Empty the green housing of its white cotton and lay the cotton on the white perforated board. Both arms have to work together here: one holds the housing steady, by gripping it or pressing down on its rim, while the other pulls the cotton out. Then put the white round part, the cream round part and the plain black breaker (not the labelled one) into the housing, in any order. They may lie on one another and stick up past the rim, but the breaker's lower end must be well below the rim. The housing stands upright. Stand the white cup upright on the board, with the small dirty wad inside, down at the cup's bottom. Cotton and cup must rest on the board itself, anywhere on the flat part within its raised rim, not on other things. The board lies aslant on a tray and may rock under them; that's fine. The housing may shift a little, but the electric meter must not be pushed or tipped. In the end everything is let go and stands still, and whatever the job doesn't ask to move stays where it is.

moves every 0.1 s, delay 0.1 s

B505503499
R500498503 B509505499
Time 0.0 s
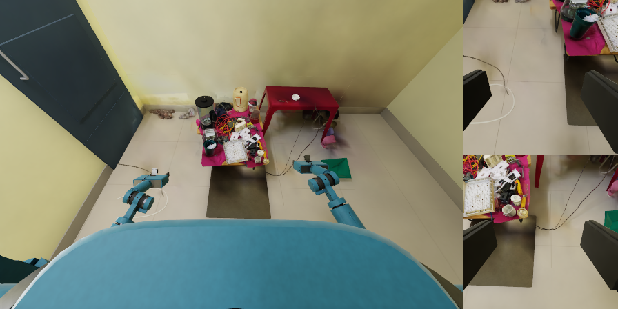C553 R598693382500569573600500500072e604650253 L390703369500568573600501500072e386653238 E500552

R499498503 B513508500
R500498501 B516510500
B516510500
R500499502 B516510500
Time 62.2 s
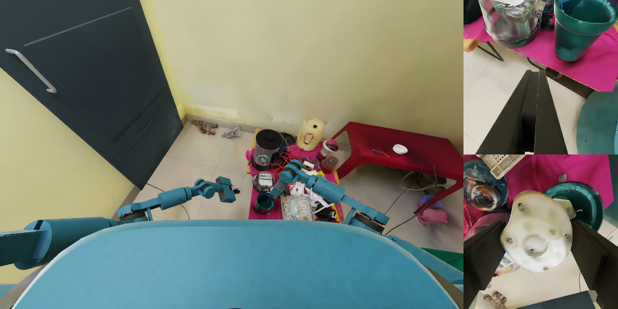C554 R561723343494600501438497422051e615636286 L511732348564574519527501404000e414640286 E500552

R476495491499498495490e488489517
R484497491499499496490e490491514
R489498494500499497490e494494509
R495499496e496497505
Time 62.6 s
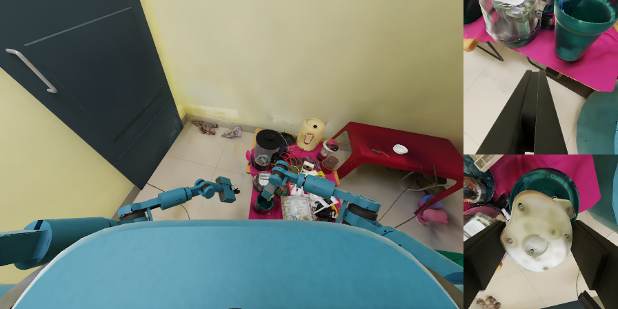C554 R553721340500600500439500421051e610632292 L511732348564574519527501404000e414640286 E500552

R497499499e498499502
hold
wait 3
R501507499
R501513499
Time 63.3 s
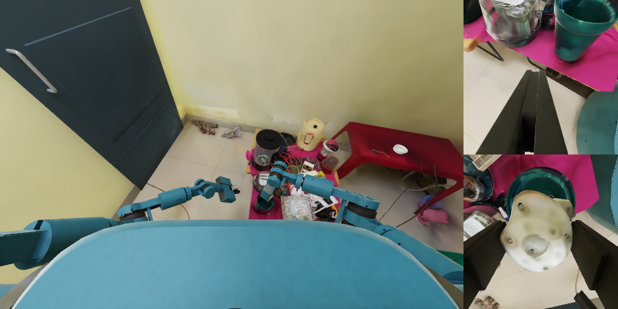C554 R553722340500600500439500420051e610631293 L511732348564574519527501404000e414640286 E500552

R500512499
R500513499
R501514499
R501513498
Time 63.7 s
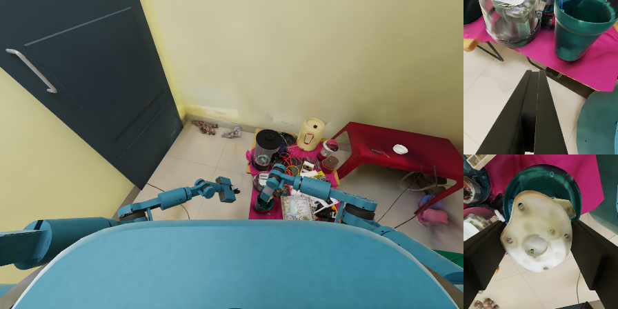C554 R553727339500600500439500420051e608632292 L511732348564574519527501404000e414640286 E500552

R500514498
R500514499
R500513499
R500513499
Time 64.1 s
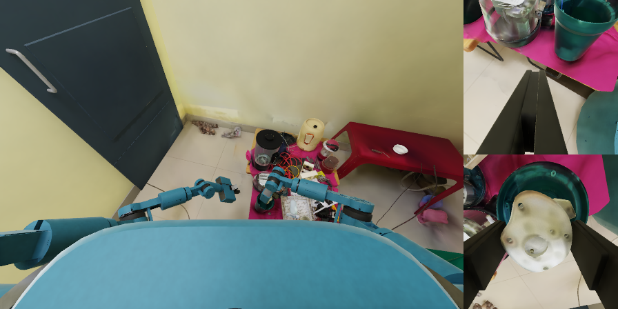C554 R554733339500600500439500420051e606634290 L511732348564574519527501404000e414640286 E500552

R500514499
R500513499
R500513500
R499514500
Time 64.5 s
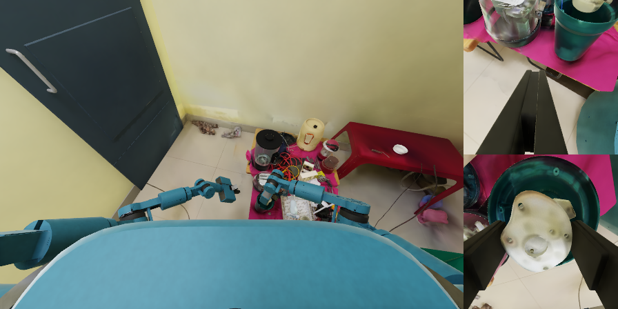C554 R554739339500600500440500420051e603634290 L511732348564574519527501404000e414640286 E500552

R499513499
R500513499
R500514499
R500513499
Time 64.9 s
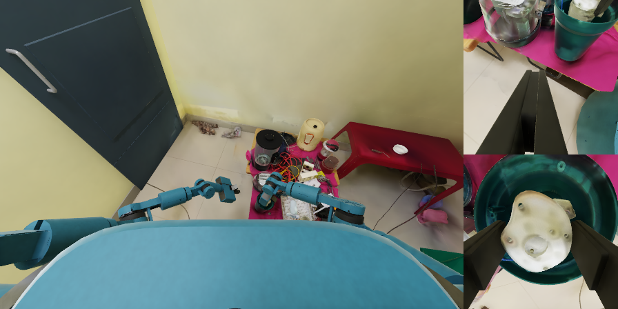C554 R554744339500600500440500420051e599635289 L511732348564574519527501404000e414640286 E500552

R499513499
R499514500
R501513500
R501511499
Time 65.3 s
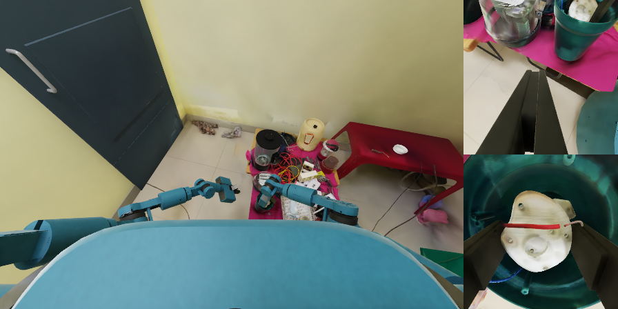C554 R554750339500600500440500420051e593635288 L511732348564574519527501404000e414640286 E500552

R500510499
R499509500
R499508500
R499508500
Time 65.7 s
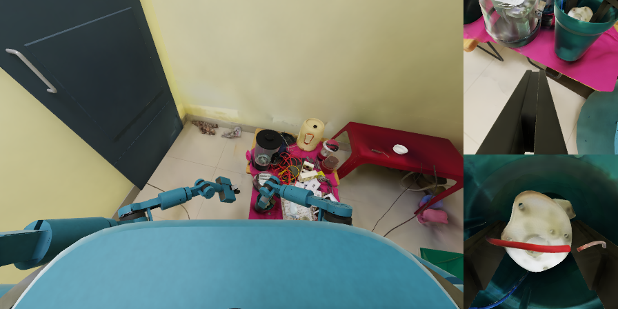C554 R554754339500600500440500420051e588635287 L511732348564574519527501404000e414640286 E500552

R499508499
R499505499500500500514
R499501500500500500507
hold
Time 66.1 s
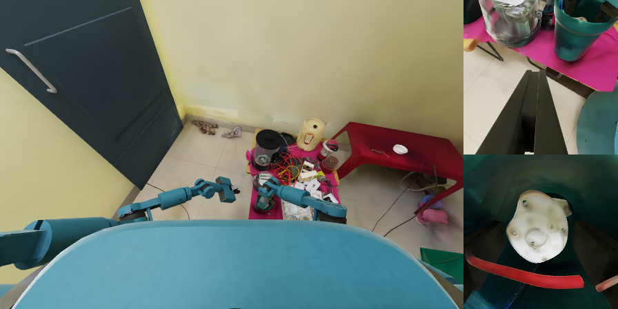C554 R553756339500600500440500420060e585635287 L511732348564574519527501404000e414640286 E500552

hold
hold
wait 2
R500495499
R500488500
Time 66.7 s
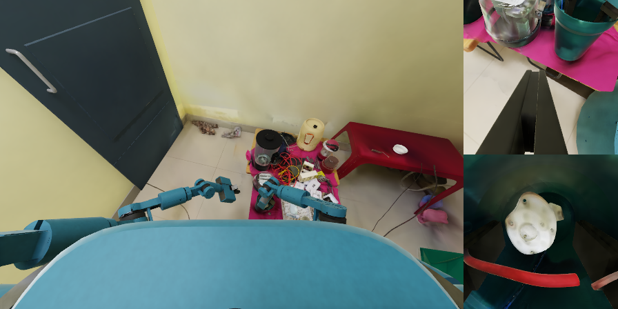C554 R552755339500600500440500420059e586635287 L511732348564574519527501404000e414640286 E500552

R503488501
R502488501
R501487500
R501487501
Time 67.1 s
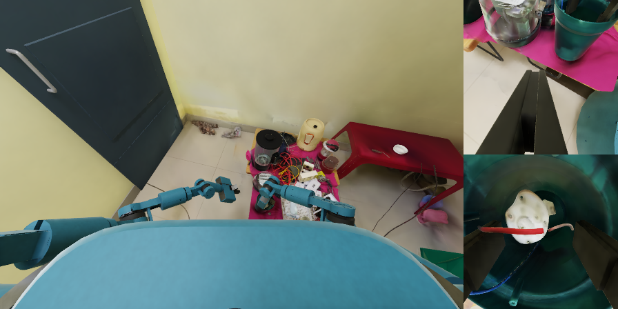C554 R552750338500600500440500420059e593636288 L511732348564574519527501404000e414640286 E500552

R501488501
R501487501
R500487500
R500487500
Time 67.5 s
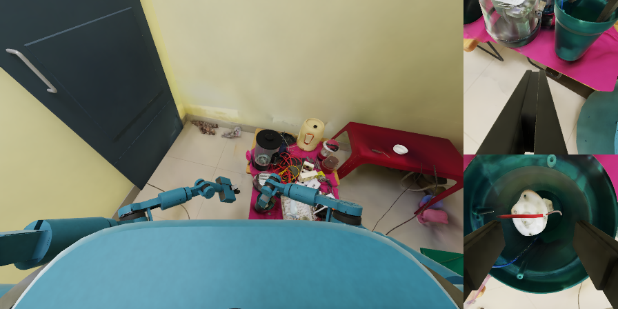C554 R552744338500600500440500420059e599635289 L511732348564574519527501404000e414640286 E500552

R501487501
R501488501e509495506
R500488501500500500514e509495506
R501487501500500499514
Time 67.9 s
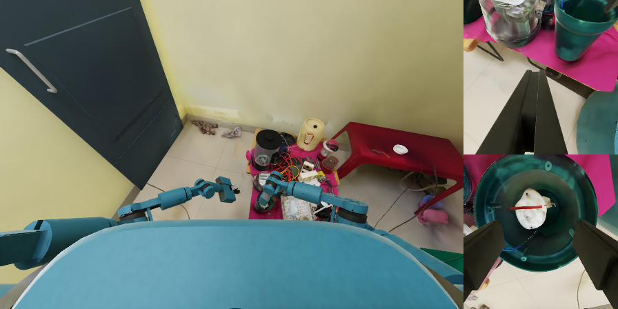C554 R552738338500600500440500420067e603634290 L511732348564574519527501404000e414640286 E500552

R501487501500500500505
R500487501
R501486501
R500487501
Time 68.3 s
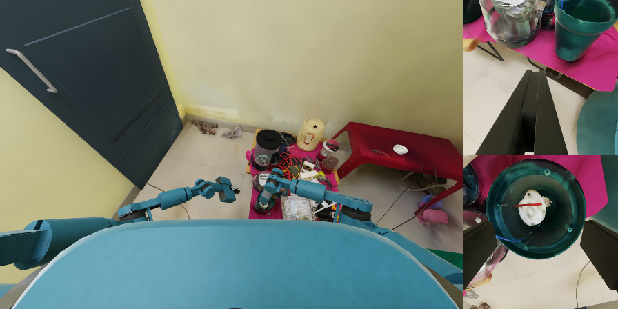C554 R552732338500600499440499420072e606633291 L511732348564574519527501404000e414640286 E500552

R500494501
hold
hold
hold
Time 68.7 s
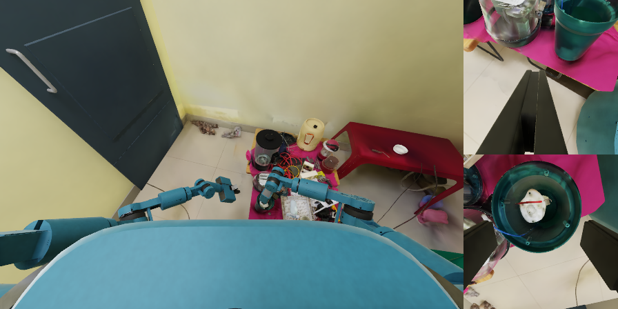C554 R552731338500600499440499420072e607633292 L511732348564574519527501404000e414640286 E500552

Re501501499
R501500501500500501500e502503497
R502499502500499503500e504505493
R504499503500499504500e506507490
R508500504501499505500e508509486
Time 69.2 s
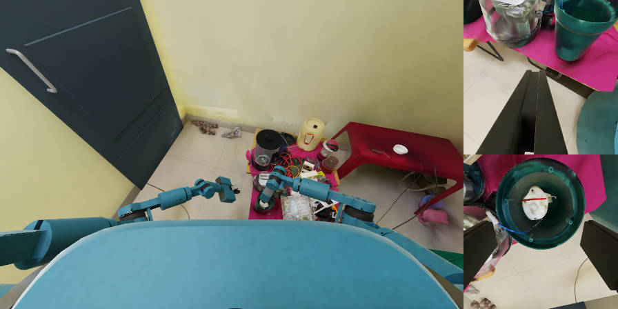C554 R553730340496600500441498419072e609634289 L511732348564574519527501404000e414640286 E500552

R511501505501499505500e509511483
R517502505501499505500e510512480
R523503505502499506500e512514477
R531505503502499505500e513514474
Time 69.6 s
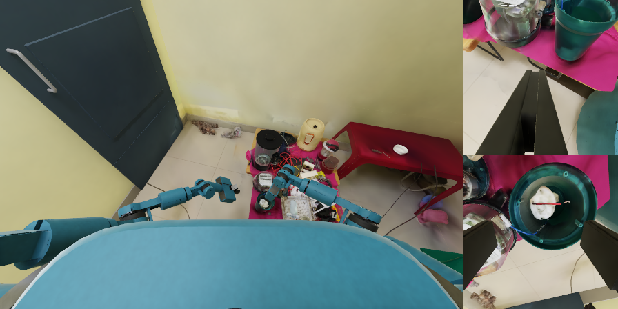C554 R560730343488599502444495418072e613639281 L511732348564574519527501404000e414640286 E500552

R539508500502500505500e513515471
R545510498502500504500e512514469
R555513493502501502500e512514467
R561514488502502501500e512513465
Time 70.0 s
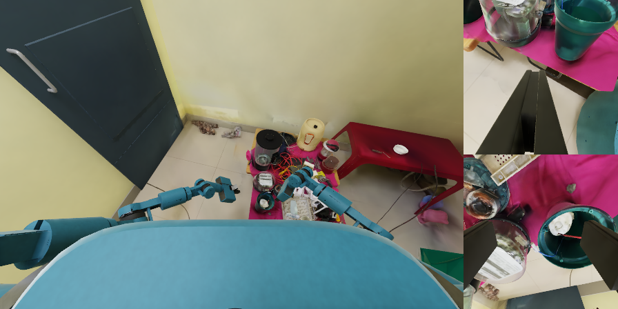C554 R579733343483598506445496417072e618644268 L511732348564574519527501404000e414640286 E500552

R568516482e512512464
R573518474501502499500e511510463
R575518468501503497500e511509462
R578520459499503496500e510507462
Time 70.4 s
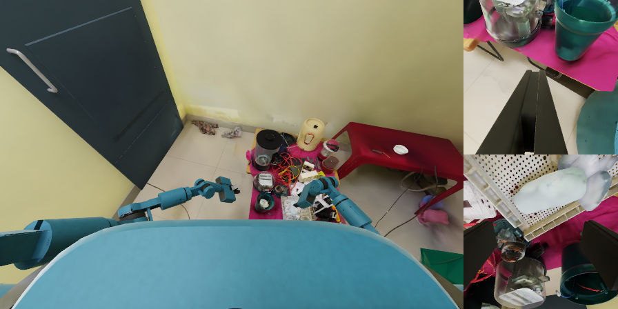C554 R610740333485598508443498418072e623649253 L511732348564574519527501404000e414640286 E500552

R575518454498502496500e508506464
R574516449498502496500e507504464
R569514445498502495500e506503465
R563512443497502495500e504502468
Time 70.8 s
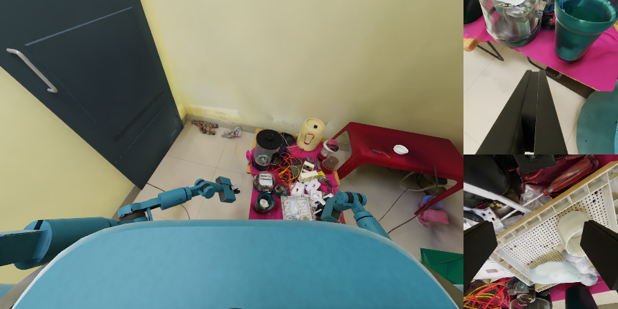C554 R641747313492599507442501419072e626651239 L511732348564574519527501404000e414640286 E500552

R557509444496501496500e504501472
R549507448496501496500e503500475
R541505453497502496500e502500478
R533503459497501497500e501499481
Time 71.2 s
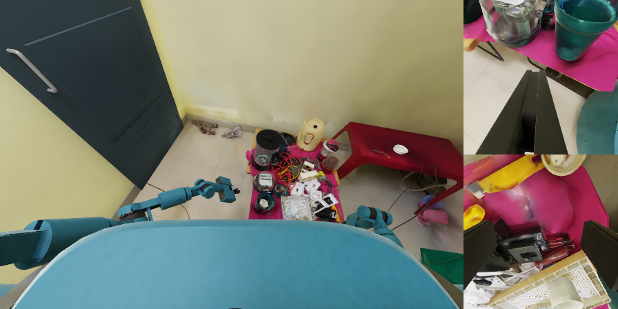C554 R662750291498600502441500420072e628651229 L511732348564574519527501404000e414640286 E500552

R523502469497501498500e501499488
R513501482e501500492
R505501492e500500496
R502501496
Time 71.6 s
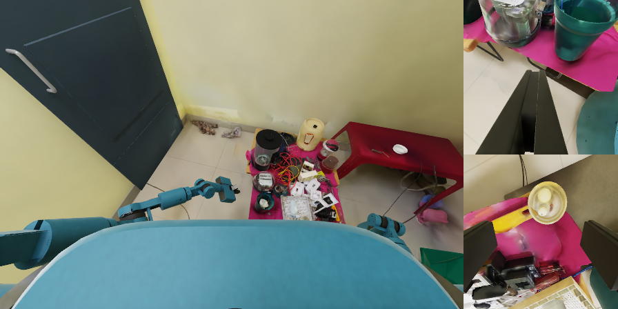C554 R669750284500600500440500420072e628650225 L511732348564574519527501404000e414640286 E500552

R502501497
R502501497
R501501497
hold
hold
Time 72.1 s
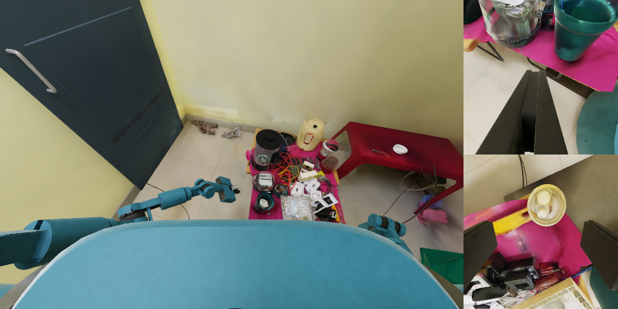C554 R669750283500600500440500420072e628651224 L511732348564574519527501404000e414640286 E500552

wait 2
R500504498500506500500
R500507496500513500500
R500505498500508500500
R500505499500507500500
R500507497500512500500
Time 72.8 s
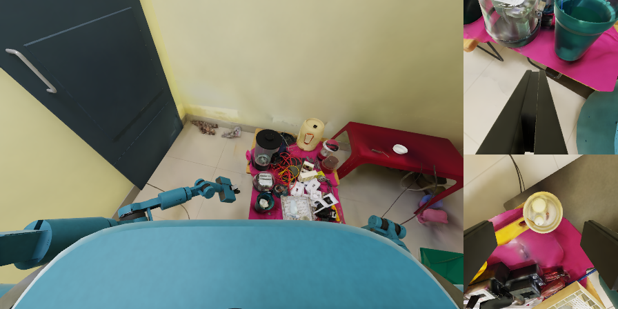C554 R670752281501600499429500430072e627651225 L511732348564574519527501404000e414640286 E500552

R499506498500509500500
R499505498500508500500
R500505498500510500500
R500505498500509500500
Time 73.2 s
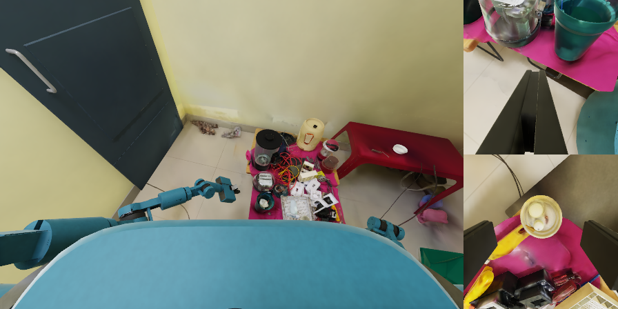C554 R670755280501600499419500442072e625652226 L511732348564574519527501404000e414640286 E500552

R500503499500505500500
R500503499500504500500
R500504499501505500500
R499504499500504500500
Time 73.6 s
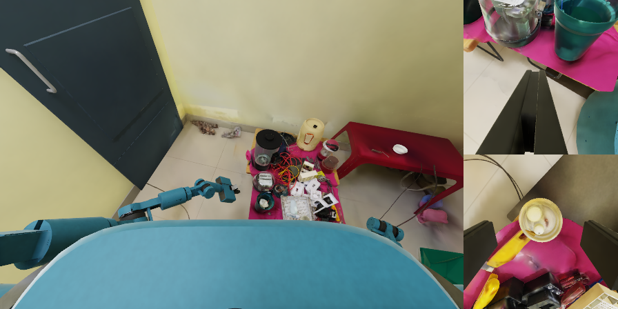C554 R670756279501600500414500448072e624652226 L511732348564574519527501404000e414640286 E500552

R499504499500504500500
R500504500500504500500
R500503499
R500502500
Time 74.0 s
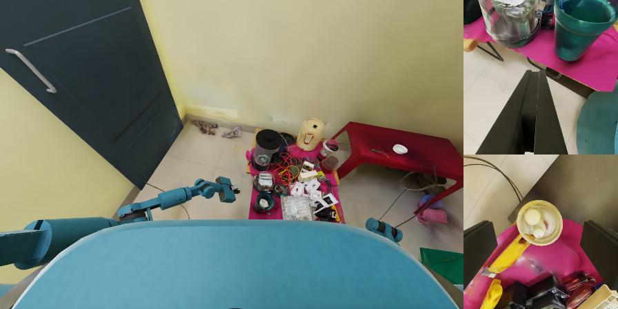C554 R670757279501600499412500453072e624652227 L511732348564574519527501404000e414640286 E500552

R500502500
R500503500
R500503501
R500502501
